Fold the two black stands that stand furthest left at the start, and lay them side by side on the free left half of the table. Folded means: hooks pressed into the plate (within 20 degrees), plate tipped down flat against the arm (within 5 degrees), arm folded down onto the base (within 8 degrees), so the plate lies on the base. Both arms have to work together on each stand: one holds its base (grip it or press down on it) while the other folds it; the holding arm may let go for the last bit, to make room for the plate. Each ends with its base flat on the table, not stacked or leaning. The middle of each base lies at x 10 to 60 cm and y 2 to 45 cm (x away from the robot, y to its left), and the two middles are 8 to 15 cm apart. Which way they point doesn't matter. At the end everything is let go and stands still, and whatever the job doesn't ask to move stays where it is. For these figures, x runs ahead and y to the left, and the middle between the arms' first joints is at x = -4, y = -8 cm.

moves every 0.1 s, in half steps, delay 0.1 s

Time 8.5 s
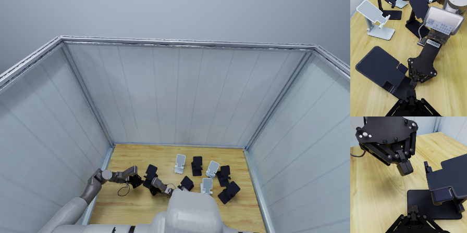C547 R460791353421549537543501590000e575756277 L454772355577564510514499401000e385700274

R503506500 L520486541
R503506500 L519494538
R503506500 L513518529
R503506500 L510536524501502498500
R503506500 L511544523
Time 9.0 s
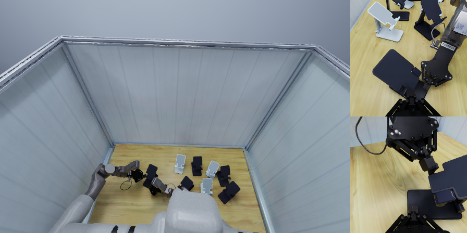C547 R460791353421549537543500590000e576755279 L457775363577563510513500401000e389711278

R503506500 L515538530501504498500
R503506500e509496511 L517530534
R503506500e511496513 L518524537500504500500
R503506500 L513514529e516510539
R503506500 L511506525501504498500e508498533
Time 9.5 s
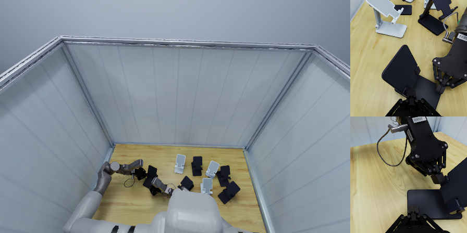C547 R460791353421549537543500590000e577755280 L461782370577563508510500401000e395720285

R503506500 L504504515
R503506500 L502504511500504500500
R503506500 L480494510
R503506500 L458484514
R503506500 L467468536e497478525
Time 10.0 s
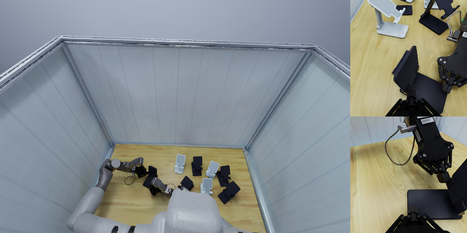C547 R460791353421549537543500590000e578755280 L457782373578563505507499400000e396720291

R503506500 L487456552e504478542
R503506500e509496511 L501460547
R503506500e511496513 L520462541
R503506500 L539462538
R503506500 L550456541
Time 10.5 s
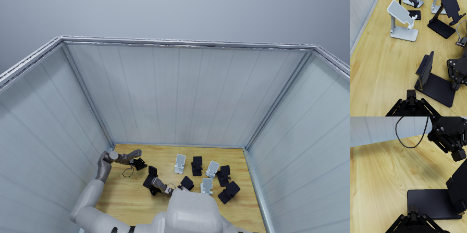C547 R460791353421549537543500590000e578754281 L457773383577563506508500400000e397717298

R503506500 L534470524e506480529
R503506500 L541480498e491476506
R503506500 L550488474
R503506500 L554486470
R503506500 L519500460
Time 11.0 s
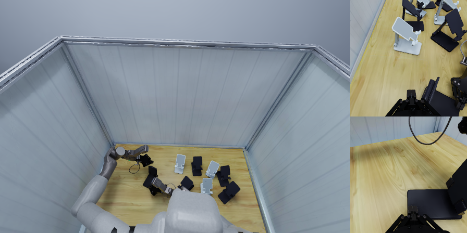C547 R460791353421549537543500590000e579754282 L469767385578563506508500400000e397714300

R503506500 L492512450
R503506500 L477520439
R503506500e507496510 L472524433
R503506500e509496511 L474532437e471468457
R503506500 L476540444e478472465
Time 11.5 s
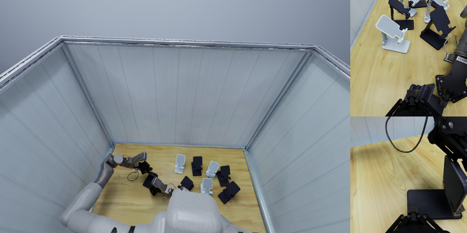C547 R460791353421549537543500590000e579754282 L466770371578562507508501400000e391710290

R503506500 L480550449
R503506500 L483554458
R505500496 L489544470
R508492496 L492534480
R533486484 L497526488
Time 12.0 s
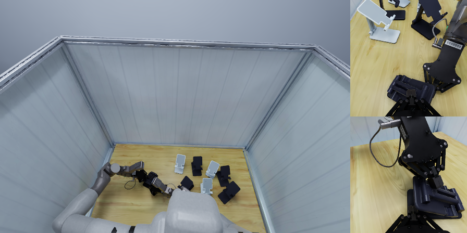C547 R461791352422550537543500590000e581754282 L462780363578563506507500400000e389707286

R553480474 L495526489
R545480478 L497520490
R522450486 L497522493
R513424492 L499524494
R503434500504498505500 L499518494
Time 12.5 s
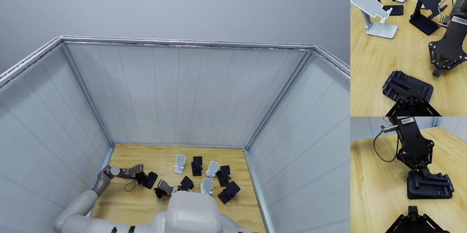C547 R471786347423552537543500590000e589753279 L461785362578563506507500400000e389709285

R500434500504498505500 L501512496
R501426498 L501512496
R496428502504500505500 L501512496
R495458504 L501510496
R495476504 L501510498
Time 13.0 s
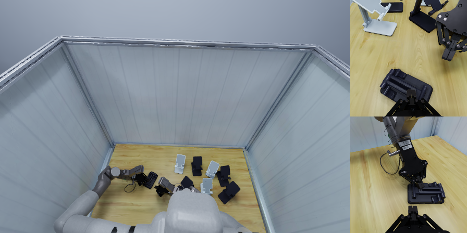C547 R473776346423552536543500590000e591752279 L461787361578563506508500400000e389709285

R493480503 L497496500
R493482503 L493482500
R493482503 L490472500
R493482503 L494468505
R495486504 L495474504
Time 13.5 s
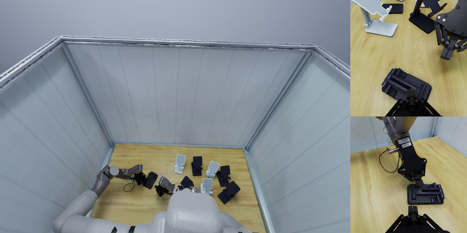C547 R472774346422552536543500590000e591752279 L460784361577563506508500400000e389708285

R496492502 L496478502
R497496500 L496482502
L498482503
L498484503
L499484502
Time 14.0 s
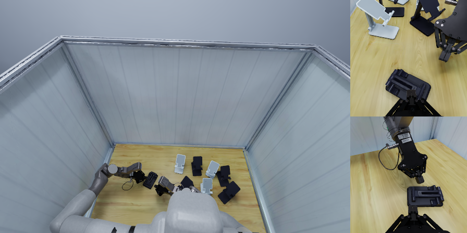C547 R472773347422551537543500590000e591752280 L458779362577563506508500400000e388706284

L499486502
L500490500
L500496500
hold
hold
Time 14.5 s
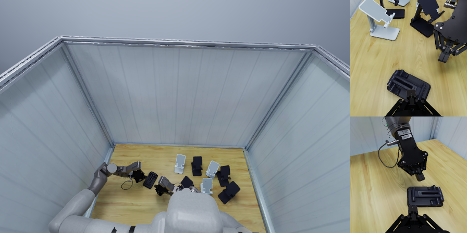C547 R472773347422550537543500590000e591752279 L458777362577563506508500400000e388706285

R507482487 L523494502504510498529
R510462475 L545488505508520496529
R514450463 L565484512509528494522
R516446460 L571482514512530494505
R512458469 L557486514509522494500
R507480487 L555486510508522496500
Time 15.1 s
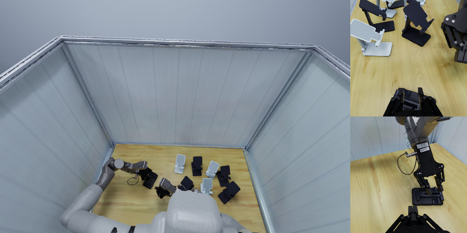C547 R474763340422550537543500591000e593752277 L470774364580560494488507401029e393712292

R505500496 L561486511511528495500
R503504500 L556486511509522494500
R501504498 L555488512508522496500e528502550
L562488510509528494500e537498561
L553488508508522496500
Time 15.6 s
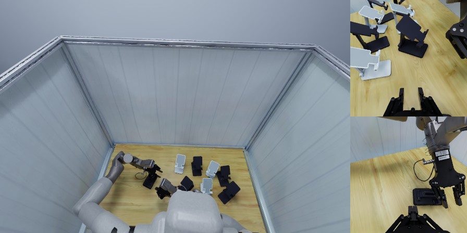C547 R475761339422550537543500590000e593752276 L484771366580558482467515407029e400716303

L553488511508522496500
L562488510511528495500
L559486510508522496500e540488554
L557488509508522496500e543480553
L555492510511526498500
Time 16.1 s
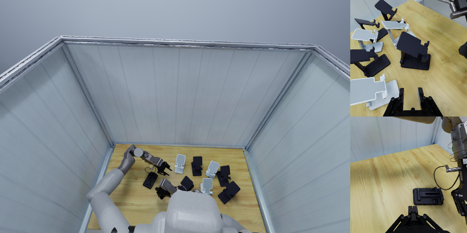C547 R475761339422550537543500590000e593752276 L500768368576556468448524418029e412716317

L559490508510524497500
L546498504507516497500
L536506498503512500500
L530506497503510500500e526480526
L524504497503510500500e523476524
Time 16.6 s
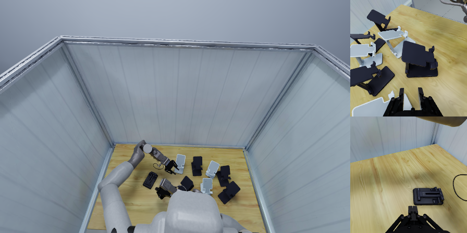C547 R475761339422550537543500590000e593752276 L511767368573556461438530428029e421713326

L518504498504508501500
L516504499502506501500
L514504498503506500500
Re507496507 L516504499e516478516
Re507496510 L516504499501504498500e516472519
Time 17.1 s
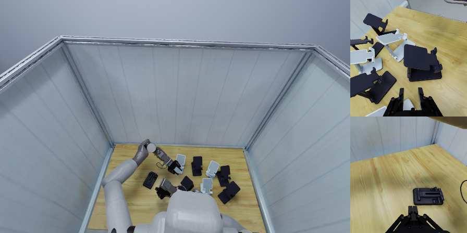C547 R475761339422550537543501590000e593752277 L516767368572556458434533432029e426710330

L507506497500506503500
L503504500
hold
hold
hold
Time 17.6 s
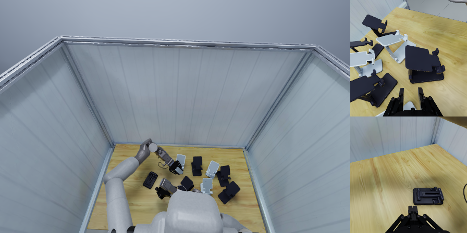C547 R475761339422550537543500590000e594752277 L517768368570556456433532434029e428707332

hold
hold
L520518485
L541534473
L538532468
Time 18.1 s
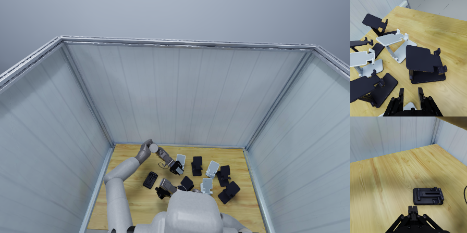C547 R475761339422550537543500590000e594752278 L521771366570557457433533434029e429708332

L535530471
L535530476e513498507
L535530471e514496508
L521522481
L518516486
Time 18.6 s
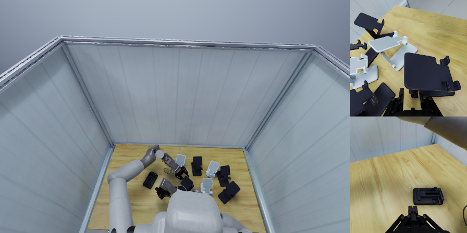C547 R475761339422550537543500590000e594752278 L528777361570556456433532434029e432709333

L517514487
L515516486
L514512488
L513512489
L511510491
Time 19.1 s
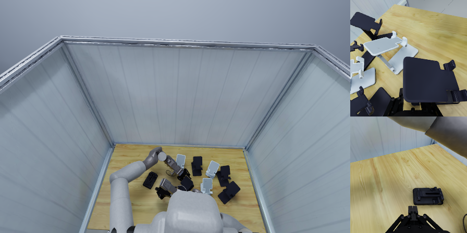C547 R475761339422550537543500590000e594752278 L532780358570557456432532434029e434711333

L511510491e507496505
L511510491e507494505
L506508495
hold
hold
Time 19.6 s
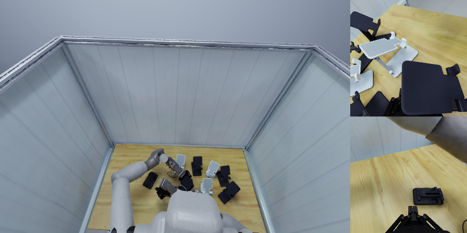C547 R475761339422550537543500590000e594752278 L534782357570557456432532434029e436711333

hold
hold
L500500500503500500471
L500498500501500498471
L498498499500500500484
L500498500500500500492
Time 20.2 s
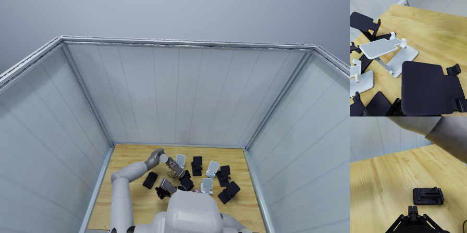C547 R475761339422550537543500590000e594752278 L534782357570557456432533434010e435710333

L500490500500500500492
L500482500500500500492
L502470501
L502460501
L502472501
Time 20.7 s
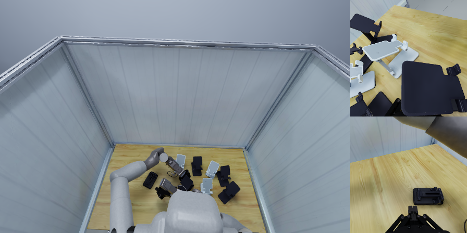C547 R475761339422550537543500590000e594752278 L534778356570557456432532434010e434709333

L500488503
hold
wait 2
L476498503500494500492
L451498507500488500492
L431502510500484500492
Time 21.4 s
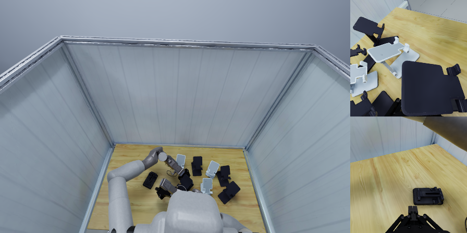C547 R475761339422550537543500590000e594752278 L529776357572557459435533431010e428707332

L427502506500484500492
L436502503500486500492
L439502503500486500492
L433502504500484500492
L438504505499486502492e450504459
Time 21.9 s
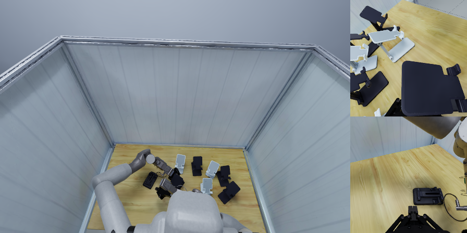C547 R475761339422550537543500590000e594752278 L515776360576557469444533424010e415704325

L437504502499486502492e454506457
L435500505500484497492
L438502505500486500492
R518508496500502500500 L442516505500486500492
R534514490500504500500 L442526505500486500492
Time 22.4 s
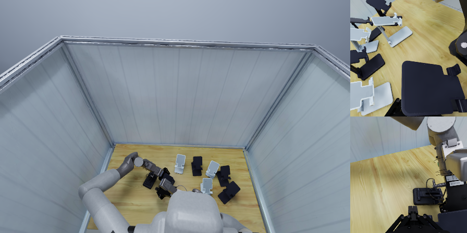C547 R476762339422550537543500590000e596751276 L498777362580557480455533417010e403704315

R533516489 L449528503499488502492
R539522486500506500500 L473520500500494500492
R553530484500508500500 L494516498
R547530482498506499500 L500514497
R541536488498506499500 L501508498
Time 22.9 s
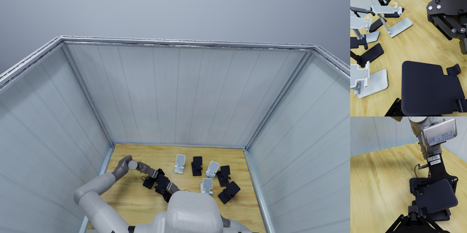C547 R485767336424550541547500588000e604749269 L491782362581557484460533415010e401704312

R537538492500508500500
R536542494498508499500
R523530495
R509526501
R501526506
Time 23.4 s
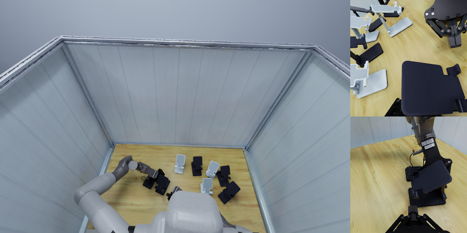C547 R493775335426550544551500586000e610746262 L491782362581557484460533415010e401705312

R498524506500502500500
R495518504
R495516504500502500500
R496514502
R496514502
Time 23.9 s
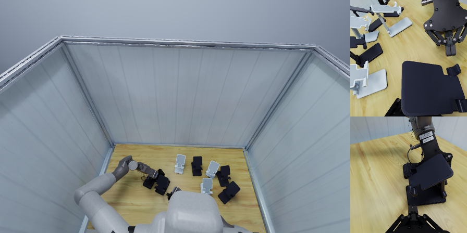C547 R492780336426550545552500585000e609746262 L491782362581557484460533415010e401705312

R496514502500502500500
R496510502
R497504500
hold
hold
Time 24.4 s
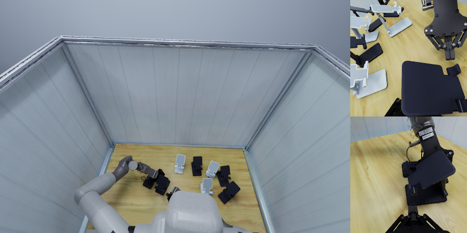C547 R492782337427550546553500585000e608747262 L491782362581557484460533415010e401705312

hold
L500500500500500500516
L500502500500500500516
L492498501500500500513
L483492503
L467484508
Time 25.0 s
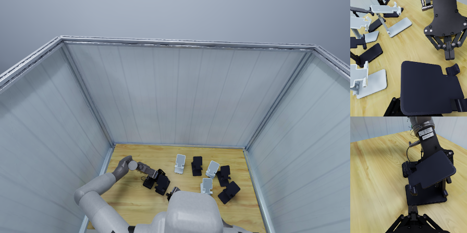C547 R492782337427550546553500585000e608747262 L490782362581556483460533415024e400704311

L460480515
L460480518
L471484513
L469474512
L463460513
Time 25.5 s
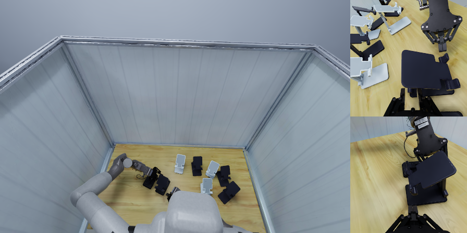C547 R492782337427550546553500585000e608747262 L482778364581557483459533415024e399702310

L475470514
L491488509
hold
hold
R486516510 L486502478492494504476
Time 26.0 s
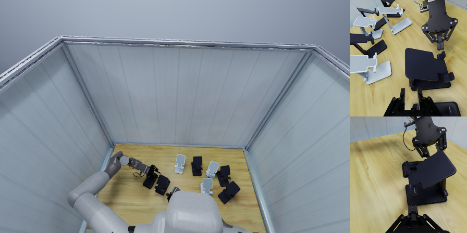C547 R492782337427550546553500585000e607747263 L478774365581557484460533415024e396700307

R472534519 L475506455485488507476
R470530521 L468508438480486508487
R472522519 L467510432478486506500
R477514515 L471510440481488506500
R483514510 L481510437480486508500
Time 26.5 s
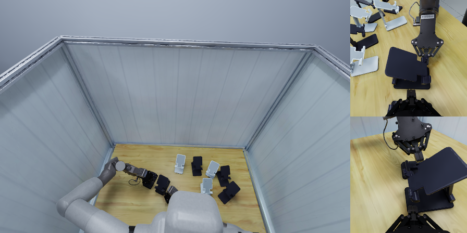C547 R486788341427550546553500585000e602750265 L472776354579559484468518407000e391697299

R487514508 L487510429479484509500
R491512506 L492508443484488506500
R495508504 L521504454488492503500
R499506502 L547502458489492505500
R500504500 L549500456492496501500
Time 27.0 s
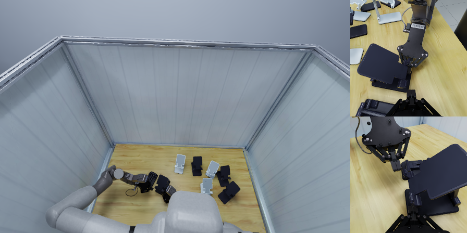C547 R484791342427550546553500585000e599751267 L472778341577562485479503402000e387694290

R500506500 L552498466
R500508500 L563500471
R503508500 L561498473
R503508500 L541488495e506516509
R503508500 L523480519e506514512
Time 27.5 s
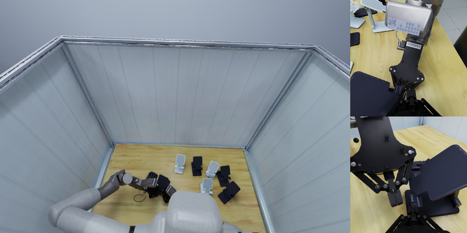C547 R483791343426549547553500585000e599751267 L485777334577562484480500402000e387695291

R503508500 L520480534
R503508500 L517486534
R503508500 L499494512
R504506498 L480504486
R504506498 L454516475
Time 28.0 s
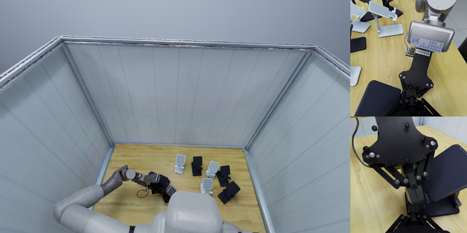C547 R483791343426549546553500585000e599751267 L487774338577561484480501402000e388696293

R503506500 L440524477
R503506500 L436520503
R503506500 L440512526
R503506500 L470494538
R503506500 L498480540
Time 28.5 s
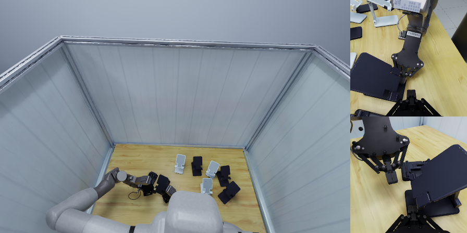C547 R483791343426549546553500585000e599751267 L475777338577561483479500402000e387695289

R503506500 L516480536
R503506500 L516488536
R503506500 L514512535
R503506500 L512532535500504500500
R503506500 L513538537e525538540
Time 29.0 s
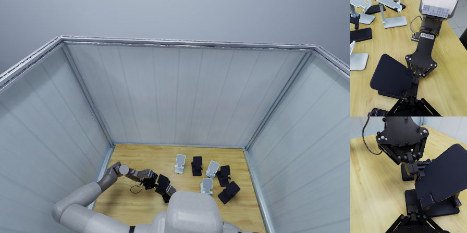C547 R483791343426549546553500585000e599751267 L478776347577561483479500402000e389697295

R503506500 L515536538499506502500e528538540
R503506500 L518524540
R503506500 L519516543500504500500
R503506500 L513508534500506500500
R503506500 L509502529
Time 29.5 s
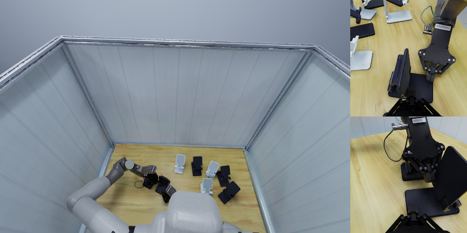C547 R483791343426549546553500585000e599751267 L482783357576562478473499404000e396704306

R503506500 L503500520501504498500
R503506500 L502498514501506498500
R503506500 L483496513
R503506500 L465490514
R503506500 L469470529
